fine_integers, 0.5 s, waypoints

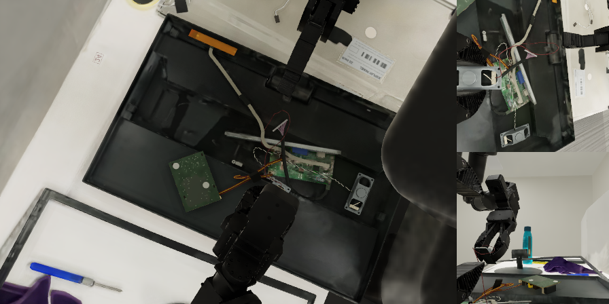R 205 -152 144, 0 99 11, 2 11 -99, 83. L 151 23 98, -6 -62 -78, -99 12 -2, 29. Camera 178 127 980, 8 -16 -98, -91 -42 0
20531,-15224,14399,-14583,-89,-169,8312,15056,2340,9823,17067,-19343,6143,2938

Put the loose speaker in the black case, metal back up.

20492,-15219,14361,-14592,-89,-156,8404,13419,3634,6929,18802,-21928,2986,0
